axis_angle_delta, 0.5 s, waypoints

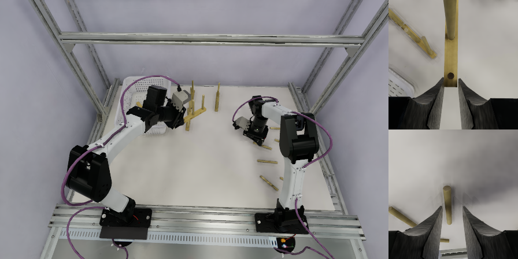R 372 -272 19, -1 -1 -100, 93 -37 -1, 26. L 362 102 193, 51 -61 -61, -76 -65 1, 17. Camera -181 15 928, 56 3 -83, 4 -100 -1

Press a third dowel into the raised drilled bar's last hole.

right position: -0.5 0.1 -0.6; rotation: -0.15 0.92 0.37 0.2; gripper: 2.6
left rotation: -0.55 -0.79 0.28 0.1; gripper: 0.0
